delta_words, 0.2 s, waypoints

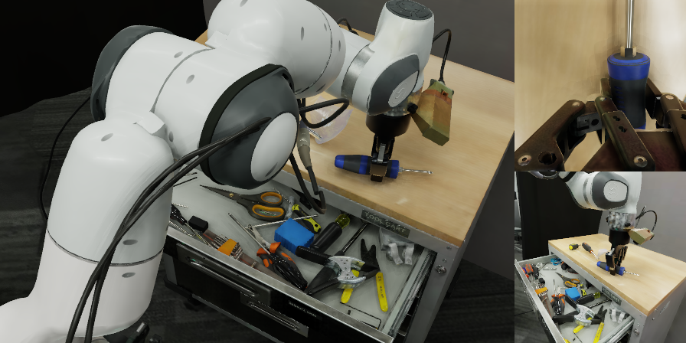R 224 876 791, 1 100 -1, -26 -1 -97, 34. Camera 889, 0 74 67, 100 0 0

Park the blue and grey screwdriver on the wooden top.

R left 1 down 1 away 8 tipaway 1 tipleft 1 open 15
